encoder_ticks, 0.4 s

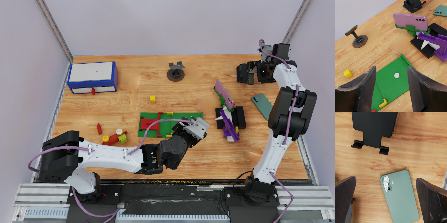R joints -14 117 96 -32 -10 -16, 498 -399 105, 60 5 -80, 11 -99 2, 87. L joints -80 87 49 30 -50 13, 207 -71 229, 87 -49 -9, -49 -81 -32, 42. Camera -196 -4 958, 52 2 -85, 1 -100 -2
1894,3385,3136,1682,1929,1861,87,1139,3038,2609,2384,1476,2193,42

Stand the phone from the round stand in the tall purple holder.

1826,3350,3054,1630,1839,1665,88,1139,3038,2609,2384,1476,2193,43
